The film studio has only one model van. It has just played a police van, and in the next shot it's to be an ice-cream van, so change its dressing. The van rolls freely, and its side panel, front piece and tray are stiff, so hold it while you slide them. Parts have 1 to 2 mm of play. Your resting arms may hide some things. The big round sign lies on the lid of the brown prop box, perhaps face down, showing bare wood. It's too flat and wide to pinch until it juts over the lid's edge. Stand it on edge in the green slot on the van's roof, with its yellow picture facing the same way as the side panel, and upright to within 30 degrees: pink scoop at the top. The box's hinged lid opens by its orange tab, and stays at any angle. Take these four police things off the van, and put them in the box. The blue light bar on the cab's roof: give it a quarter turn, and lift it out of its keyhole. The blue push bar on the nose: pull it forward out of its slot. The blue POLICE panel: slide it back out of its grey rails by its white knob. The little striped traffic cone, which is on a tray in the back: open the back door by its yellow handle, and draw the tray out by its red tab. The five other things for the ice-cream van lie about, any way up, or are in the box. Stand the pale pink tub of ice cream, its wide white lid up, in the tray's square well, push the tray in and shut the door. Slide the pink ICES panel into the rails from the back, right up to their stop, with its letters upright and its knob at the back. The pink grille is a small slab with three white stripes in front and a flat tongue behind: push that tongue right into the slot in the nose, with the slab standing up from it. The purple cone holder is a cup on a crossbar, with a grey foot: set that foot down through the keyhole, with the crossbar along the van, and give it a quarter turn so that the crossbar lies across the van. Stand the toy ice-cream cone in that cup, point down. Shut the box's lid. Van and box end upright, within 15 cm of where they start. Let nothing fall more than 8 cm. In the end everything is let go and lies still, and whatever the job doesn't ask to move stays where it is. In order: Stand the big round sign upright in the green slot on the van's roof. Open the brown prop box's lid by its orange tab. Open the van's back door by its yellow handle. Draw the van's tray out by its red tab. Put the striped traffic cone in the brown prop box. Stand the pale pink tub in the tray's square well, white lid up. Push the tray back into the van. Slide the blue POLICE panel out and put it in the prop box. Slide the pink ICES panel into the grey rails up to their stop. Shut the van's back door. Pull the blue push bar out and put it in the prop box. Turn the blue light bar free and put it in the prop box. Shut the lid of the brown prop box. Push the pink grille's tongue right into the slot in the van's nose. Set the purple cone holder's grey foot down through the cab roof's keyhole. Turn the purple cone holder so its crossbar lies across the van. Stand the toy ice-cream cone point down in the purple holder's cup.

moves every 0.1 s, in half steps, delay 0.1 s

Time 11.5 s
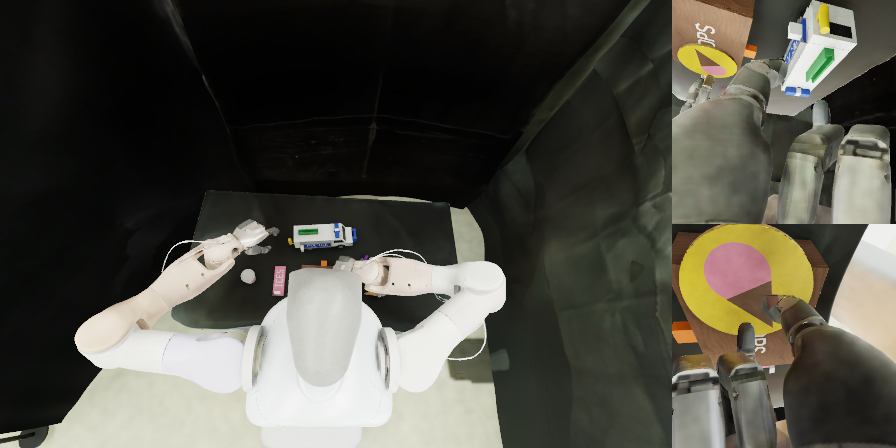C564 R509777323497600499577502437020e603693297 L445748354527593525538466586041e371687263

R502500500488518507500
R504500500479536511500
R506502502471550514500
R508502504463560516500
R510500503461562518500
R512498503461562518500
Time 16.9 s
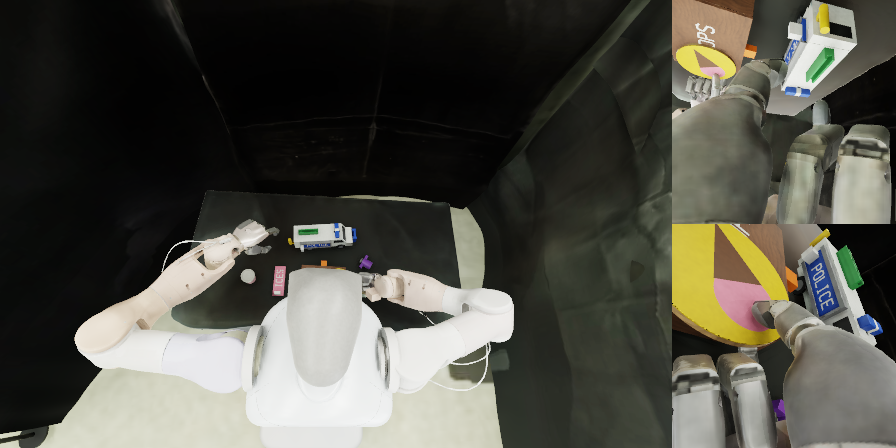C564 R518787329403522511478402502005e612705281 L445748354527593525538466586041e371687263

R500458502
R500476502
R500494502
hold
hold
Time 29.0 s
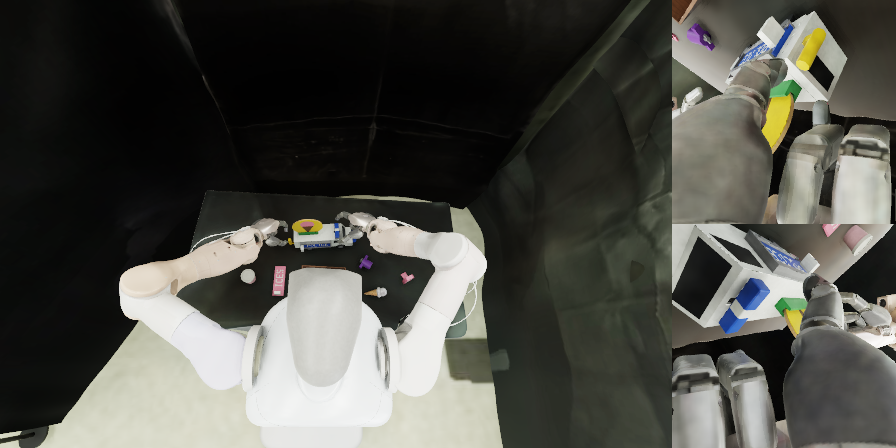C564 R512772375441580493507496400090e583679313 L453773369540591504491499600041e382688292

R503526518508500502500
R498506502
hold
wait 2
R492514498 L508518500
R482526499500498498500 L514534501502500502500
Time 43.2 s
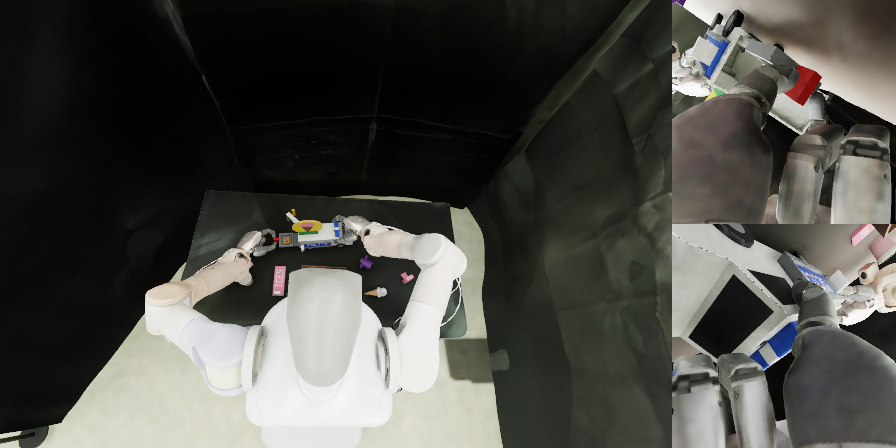C564 R507785378440580496508501400073e576691318 L438794374569566530473485595020e383714286

L461500490
L466490492499516514500
L480478493495530526500
L514468507496542538509
L549466515495552548509
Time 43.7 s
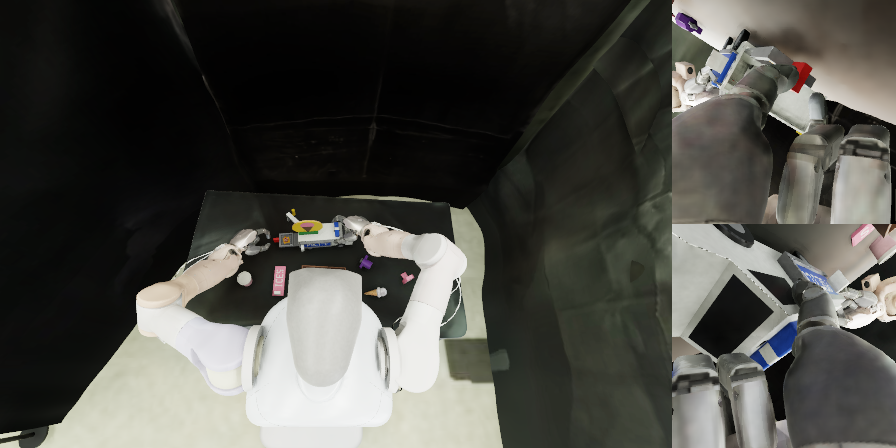C564 R507785378440580496508501400073e576691318 L433791372562576517492485598022e382709287

L563460521495554548509
L561460521495554548506
L549468517496542538506
L537476514497530526500
L518490505499516512500
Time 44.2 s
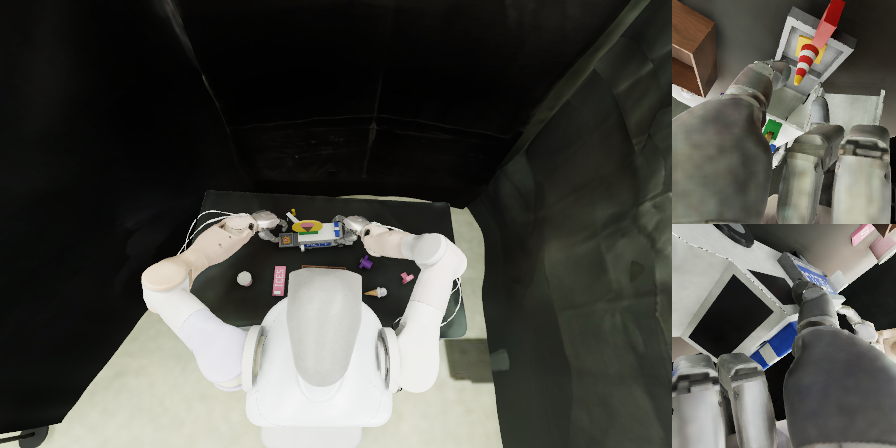C564 R507785378440580496508501400073e576691318 L447783376527596491540497591035e387700299

L506496502
hold
hold
L500510498500490502500
L504518496500478502500
L508528494500474500500
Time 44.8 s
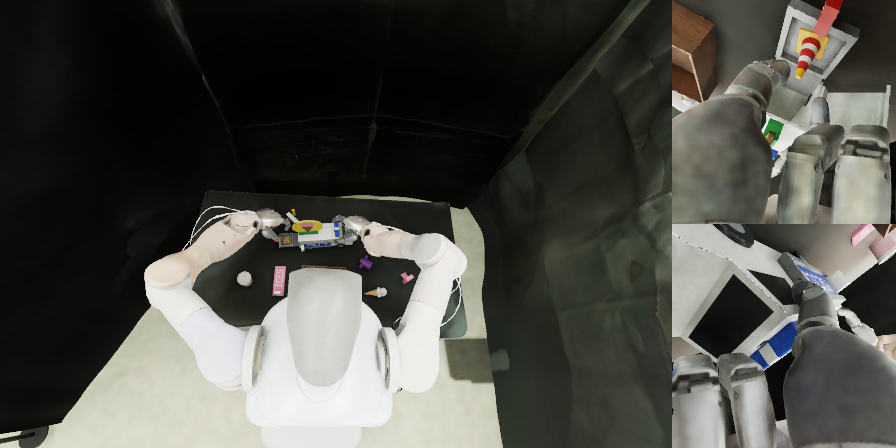C564 R507785378440580496508501400073e576691318 L449783376524597492539498592035e389699300

L508536494502472500500
L508532494500484500500
L506522496
L506514498
L504512498
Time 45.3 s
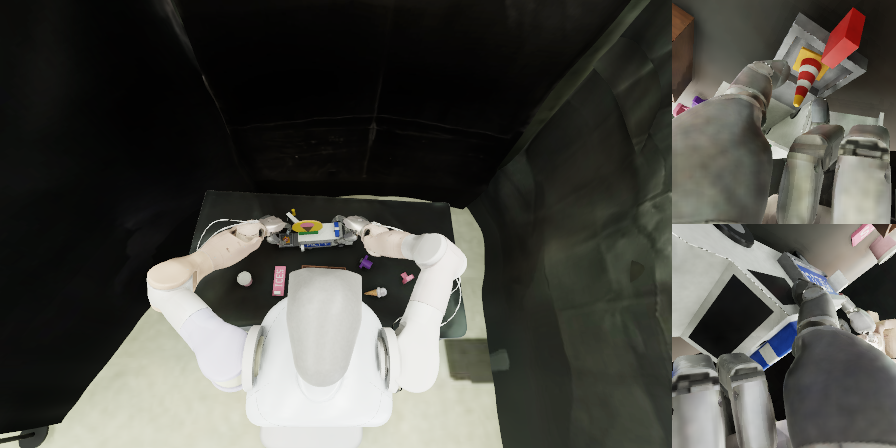C564 R507785378440580496508501400073e576691318 L451791375525597495525498597035e389702299

L502506500500500500463
L500502500500500500463
L500500500500500500494
L500500500500500500494
L500500500500500500494
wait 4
L500482500
L500466500
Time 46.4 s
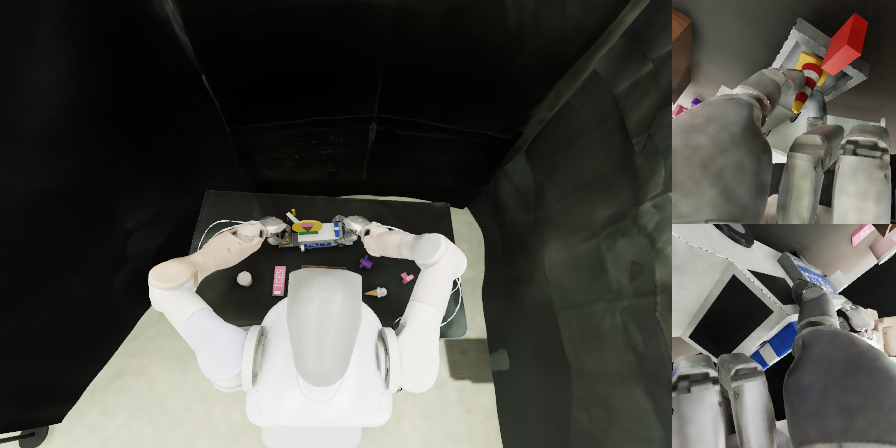C564 R507785378440580496508501400073e576691318 L451791375525597495525498597009e389703299

L498460502
L498460500
L498476500
L498494502
hold
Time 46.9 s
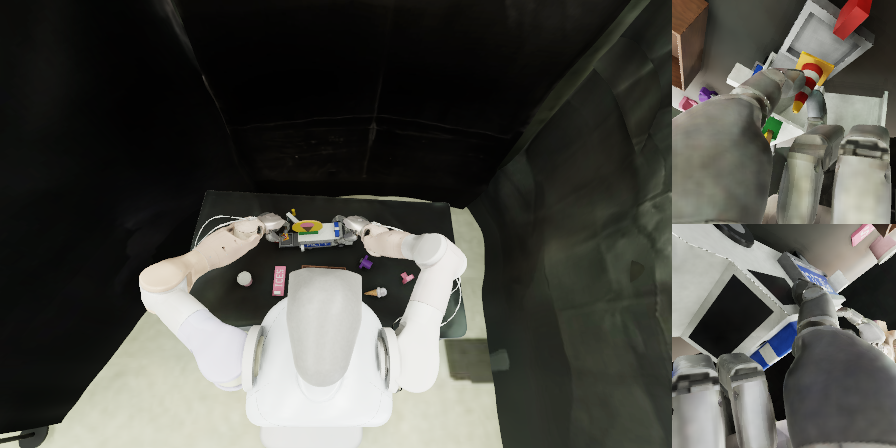C564 R507785378440580496508501400073e576691318 L451783375525597495525498597009e386699297

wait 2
L503468488509488510494
L505436478519478519494
L499410472519482521494
L496394464513488519494
L508436458498518508494
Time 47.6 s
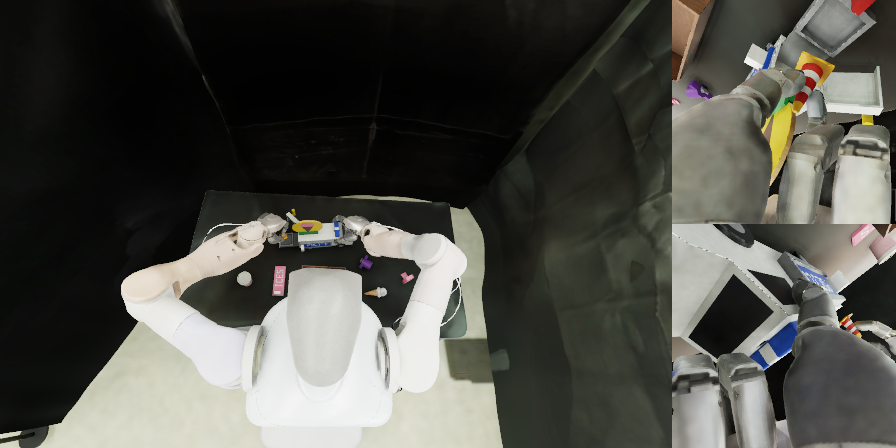C564 R507785378440580496508501400073e576691318 L451768369511599508514490599009e381694291

L521484447482548499494
L545522436490546507494
L564544426503540514494
L574552420505540516494
L574552422505540516494
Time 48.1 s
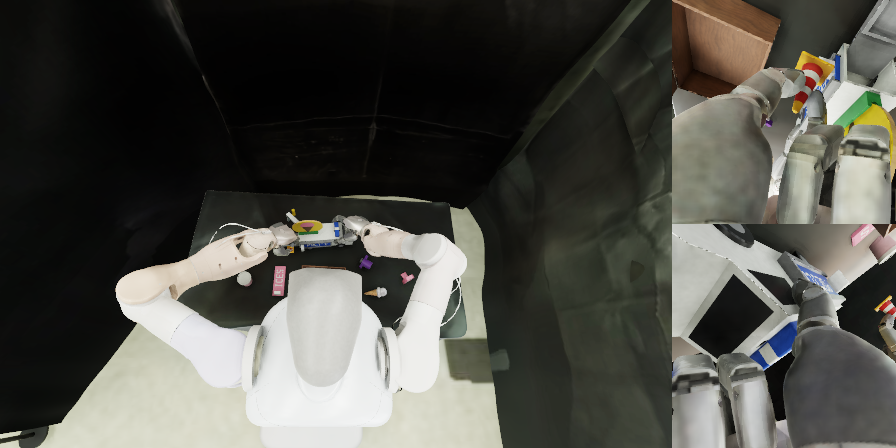C564 R507785378440580496508501400073e576691318 L463769352504600501549497587009e381692291

L572552422503540516494
L572552422505540514494
L551556447503526510494
L526562471500514506494
L511560487502506502494
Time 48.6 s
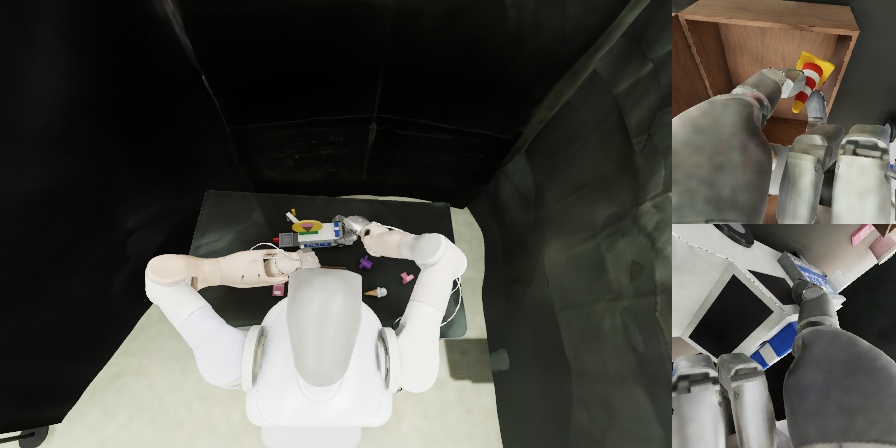C564 R507785378440580496508501400073e576691318 L479782335493600505573502568009e390696302

L504558496
L502546498
L502532498
L500516500
hold
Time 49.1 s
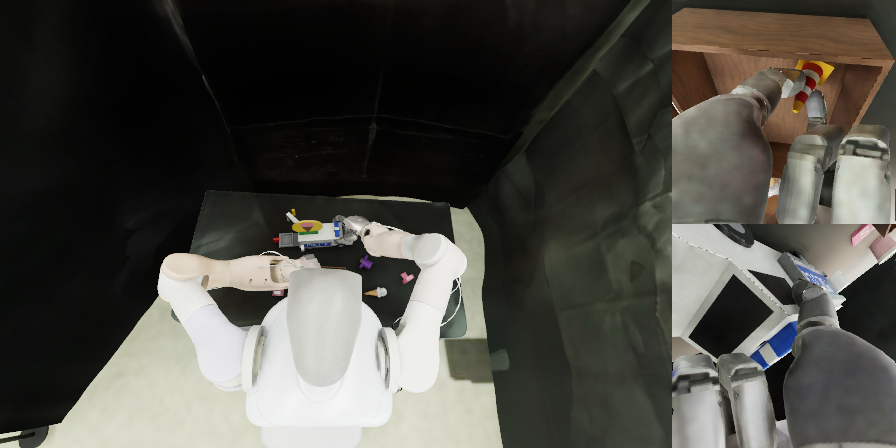C564 R507785378440580496508501400073e576691318 L481796333492600506575502567009e394703305

hold
hold
L500500500500500500531
L500500500500500500531
L500500500500500500520
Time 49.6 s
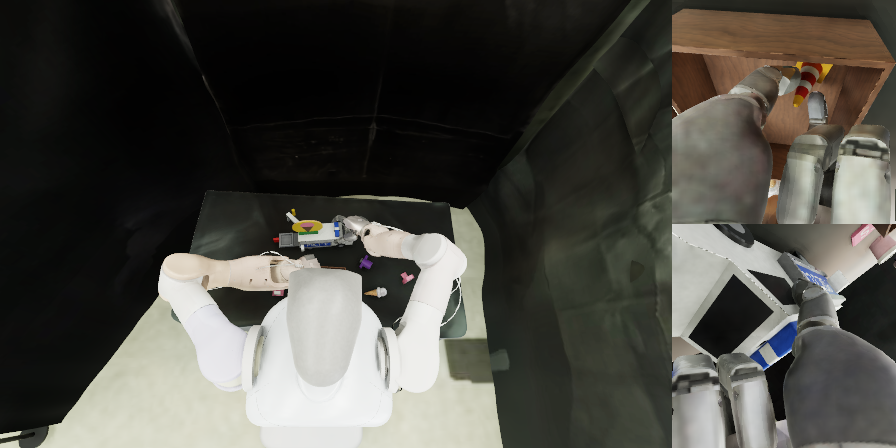C564 R507785378440580496508501400073e576691318 L481796333492600506575502567025e395703305

hold
hold
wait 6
L502482500
L504462500
L486446499500500496500
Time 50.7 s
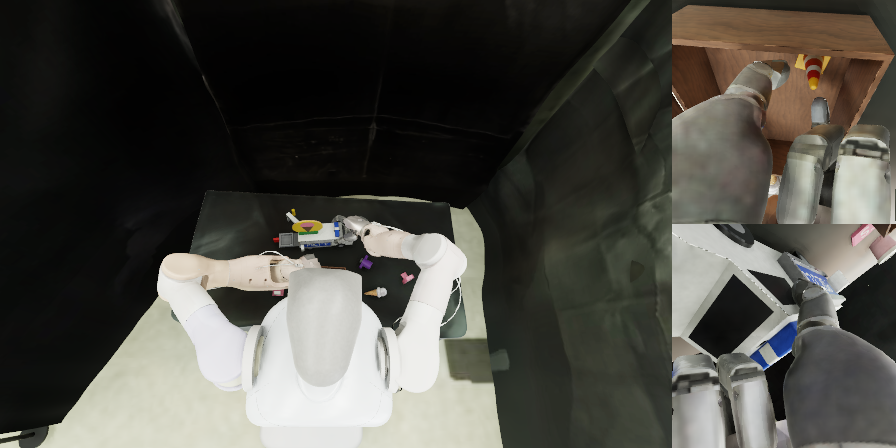C564 R507785378440580496508501400073e576691318 L481794333492600506575502566035e393701304

L470438498498498494500
L432458500497494490507
L398478499497492484507
L386488502495488482510
L386492504493486482508
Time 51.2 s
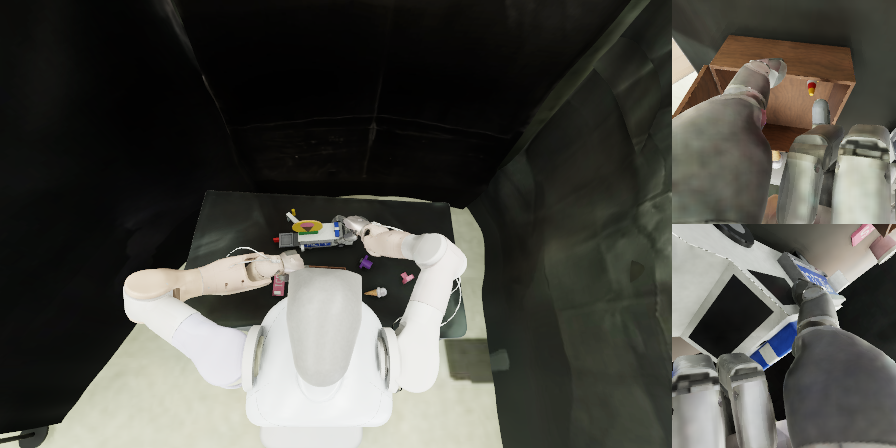C564 R507785378440580496508501400073e576691318 L464783332502600503572496569043e380694289

L388504510487478483510
L389514514481470483507
L390516506483470487509
L390514502489470491507
L390512500494470492508
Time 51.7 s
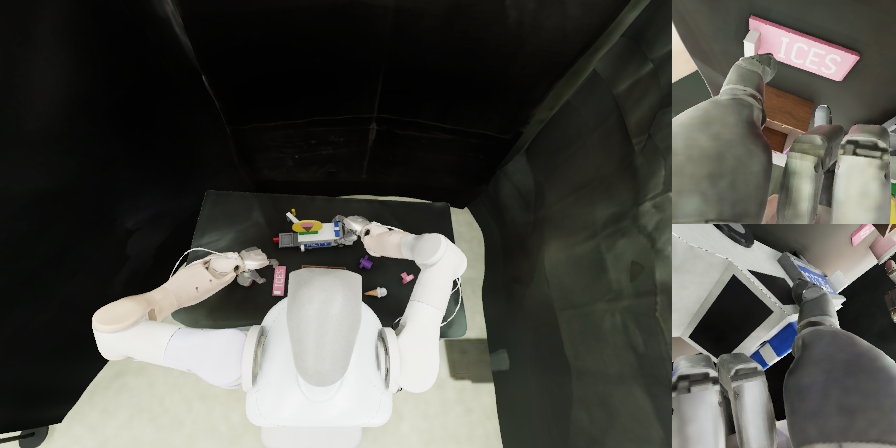C564 R507785378440580496508501400073e576691318 L434785334518598493553496585058e372691269

L392512496494470494506
L416510496496478496505
L438506497498484496500
L470504498498492498500
L494502498
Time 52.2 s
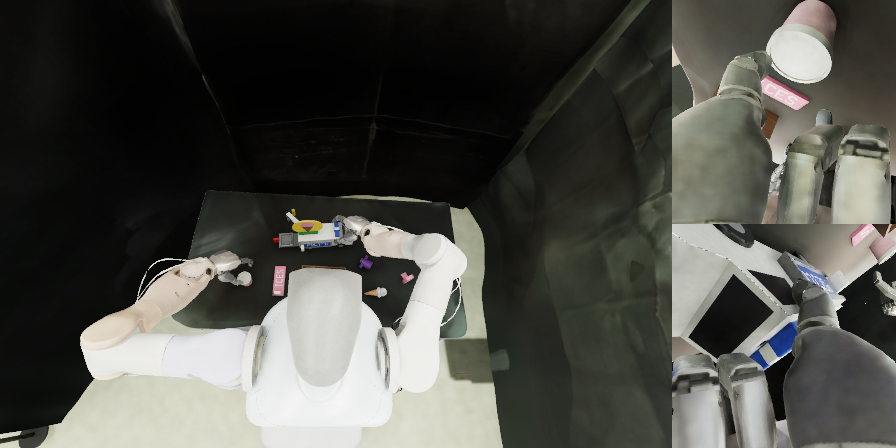C564 R507785378440580496508501400073e576691318 L411788334524597493534498594066e370690261

hold
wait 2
L500512498
L500524494
L502534494
L504540494502498500500
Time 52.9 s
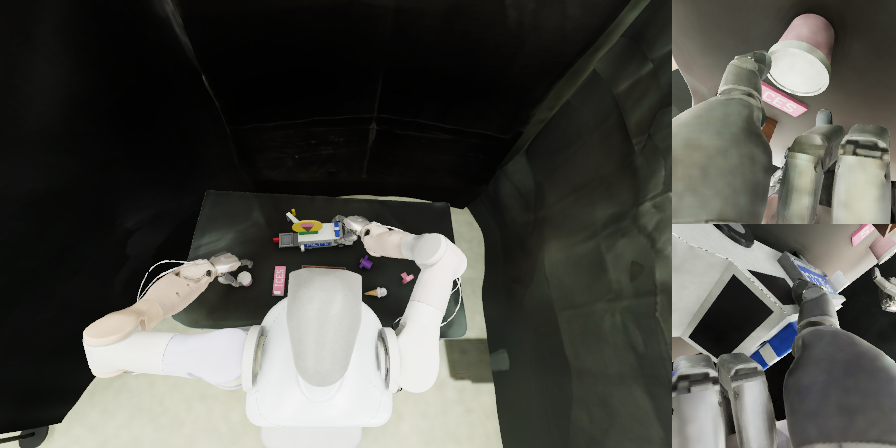C564 R507785378440580496508501400073e576691318 L411790333524597493534498594066e371691262

L500500500500500500500
L500500500500500500500
hold
hold
hold
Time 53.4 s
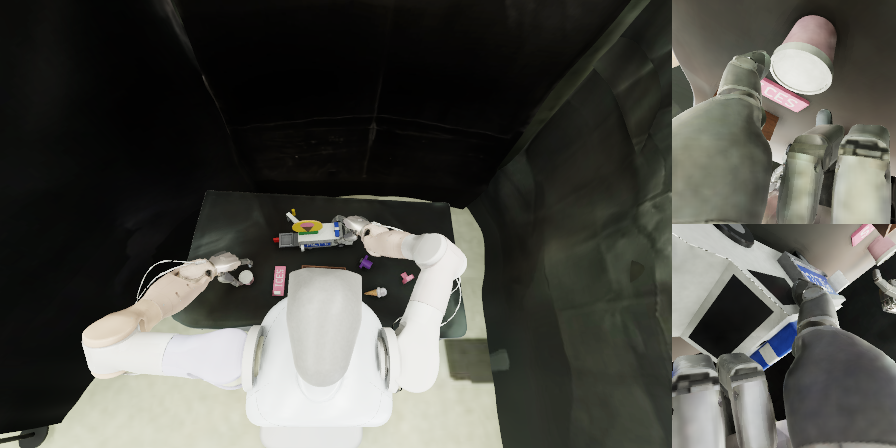C564 R507785378440580496508501400073e576691318 L411789334525597494534497594067e371690261

L498494502
L496490502498498502500
L498494502
hold
hold
hold
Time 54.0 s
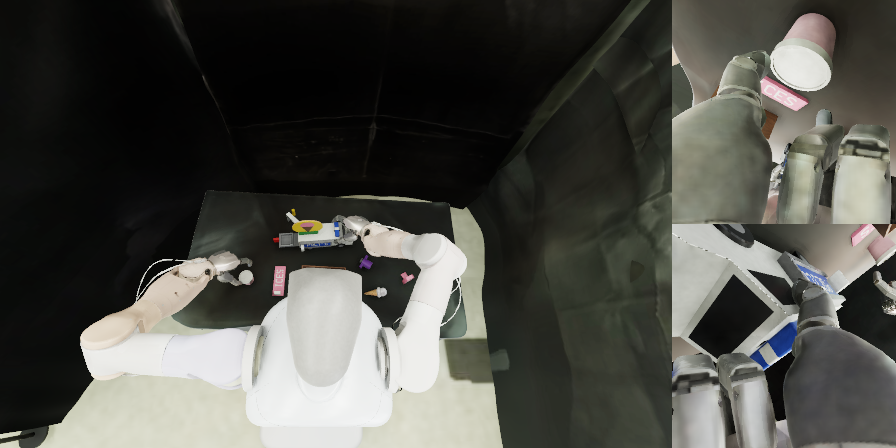C564 R507785378440580496508501400073e576691318 L411788334525597493533498594067e370690260

L488472495497480486500
L477444489496462470500
L473498487496458468500
L475556489494458468500
L488542493495478484500
L500510496
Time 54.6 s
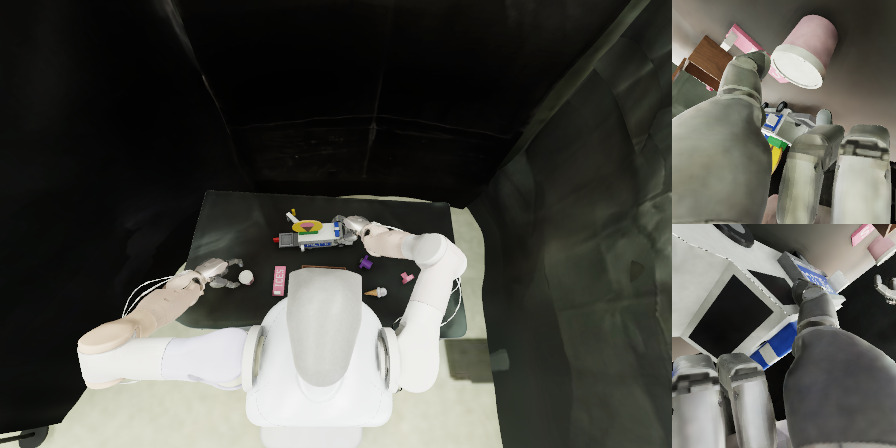C564 R507785378440580496508501400073e576691318 L405787332548588502502497600067e370690256

hold
hold
hold
L508516500500508500500
L516534501500518498500
L522536501498512498500
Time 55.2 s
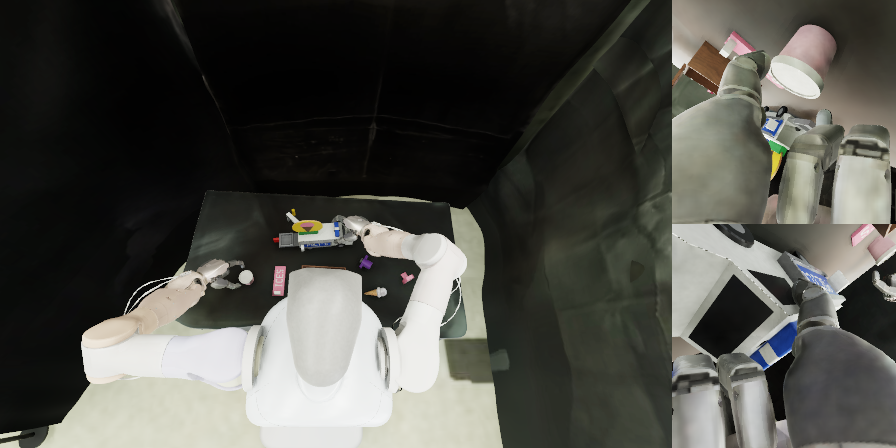C564 R507785378440580496508501400073e576691318 L406791332549587499505498600067e370691260

L522534499498504500500
L514524499
L508512500
L502506500500500500460
L500502500500500500460
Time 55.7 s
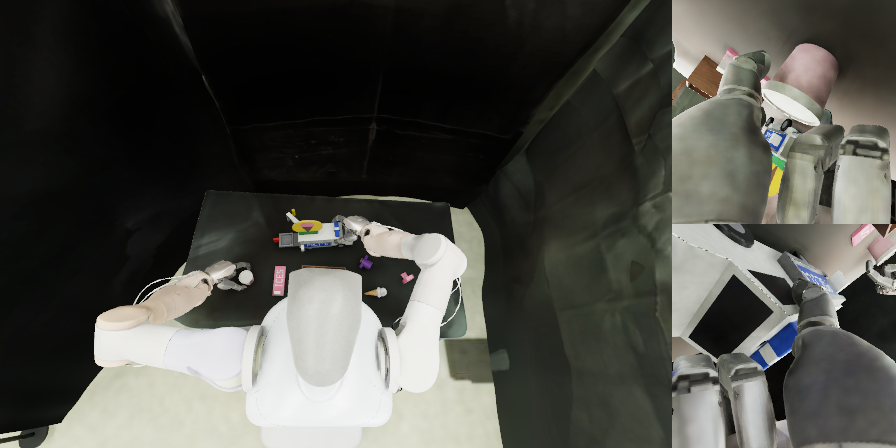C564 R507785378440580496508501400073e576691318 L410797332549587497509499600057e372694267

L500500500500500500483
L500500498500500500483
L500500498500500500483
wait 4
L500482500
L500466500
L498460502
L498458502
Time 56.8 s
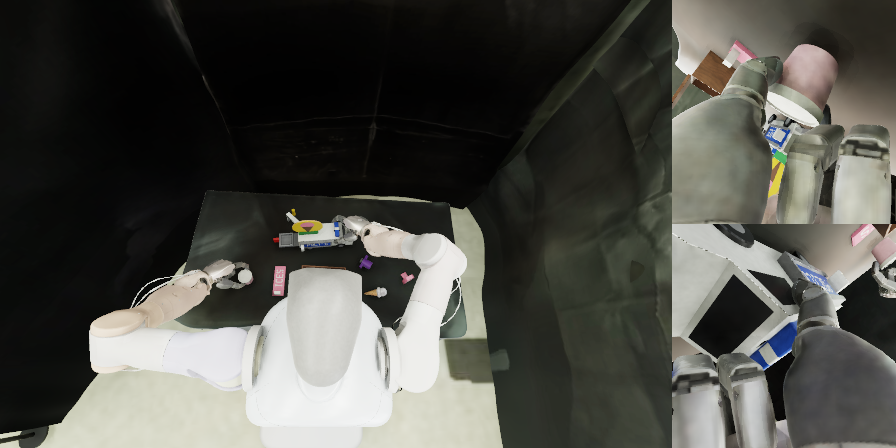C564 R507785378440580496508501400073e576691318 L410793331549587497509499600048e371692264

L498476502
L498496500
hold
hold
L516492529512494497490
L531486558522488495490
